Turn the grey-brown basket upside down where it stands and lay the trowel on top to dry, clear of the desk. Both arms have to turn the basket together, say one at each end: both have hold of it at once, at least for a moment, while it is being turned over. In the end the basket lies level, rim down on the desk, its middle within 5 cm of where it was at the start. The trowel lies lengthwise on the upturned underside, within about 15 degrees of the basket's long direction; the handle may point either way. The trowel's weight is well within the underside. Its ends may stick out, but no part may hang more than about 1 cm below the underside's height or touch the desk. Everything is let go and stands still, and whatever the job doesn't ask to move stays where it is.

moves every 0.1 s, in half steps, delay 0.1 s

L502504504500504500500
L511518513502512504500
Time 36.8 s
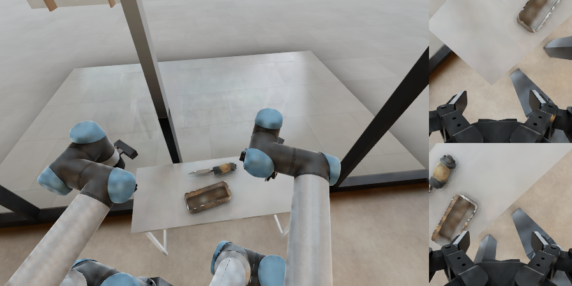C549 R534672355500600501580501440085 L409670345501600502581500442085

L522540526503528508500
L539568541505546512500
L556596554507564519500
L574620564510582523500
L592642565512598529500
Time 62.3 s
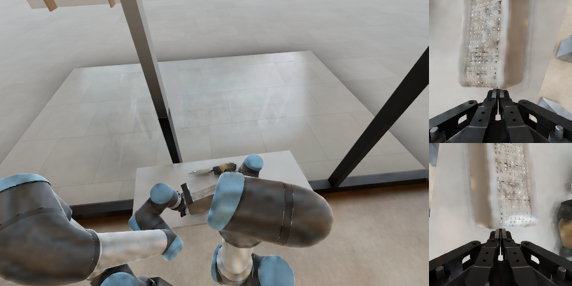C549 R514739376474596507476486596001 L453740353514597521541513410002

R490494501435500479499 L503484512438498473499
R490498501435500477499 L503488512438498473499
R490500501435498477499 L503492512438498473499
R490504501435498477499 L501494512438498475499
R490506501433498477499 L501498512438498475499
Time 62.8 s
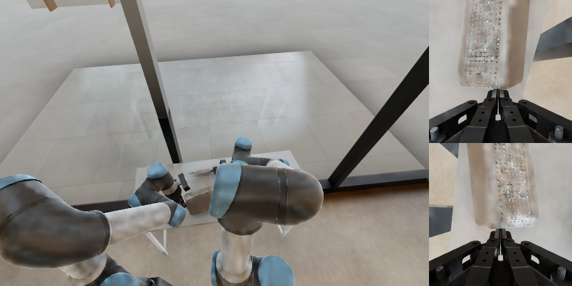C549 R514738376485596475477521595001 L453740354526596488541478411002

R490514499437498479499 L501504512442498476499
R490518499441500482499 L503510510446498476499
R490522497451500484499 L503514510453498481499
R490522497459500487499 L503516510461500483499
R490524505473500492499 L501516516475500488499
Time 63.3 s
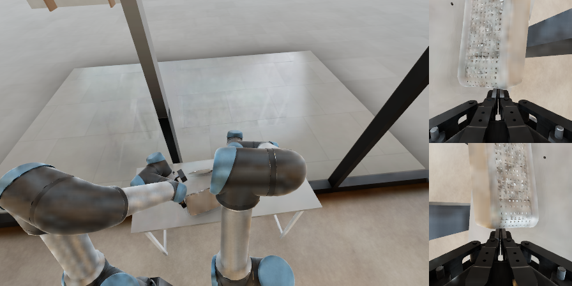C549 R514740377495585447481551584001 L453741354536585461537448423002

R487524511482498495499 L496516522485500491499
R487526517490498497499 L494518528492498493499
R484526521494498500499 L492520529
R484528521 L492522529
R486528521 L492524527
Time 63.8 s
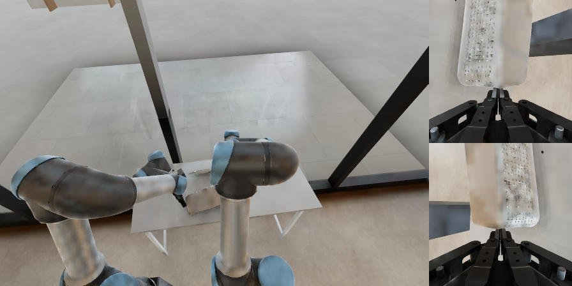C549 R513744379498580440482559579001 L452744357539579453535440428002

R489524517 L492520522
R491522515 L491518517
R499516512 L487512511
R507510513 L482508505
R517502513 L474500498
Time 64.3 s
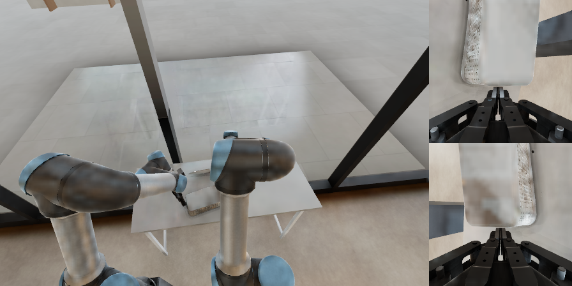C549 R512747382498579439482560578001 L451747360540579453535440428002

R523496514 L470494496
R521494512 L472494494
R521486510508498501527 L472482494508502507499
R521478510518496501527 L474474494515504511499
R517476509518496501527 L478474494515504513499
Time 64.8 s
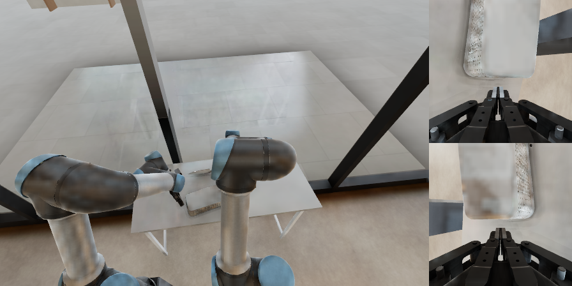C549 R515746383498580440481559578001 L447747359540579454535441427002

R517470509530494500540 L478468494525506518499
R519466509538492501540 L478466496530508522499
R515470509536492501534 L480470497528508522499
R511466509544490501540 L484466499536510527499
R508462507550488502540 L488462501540512529499
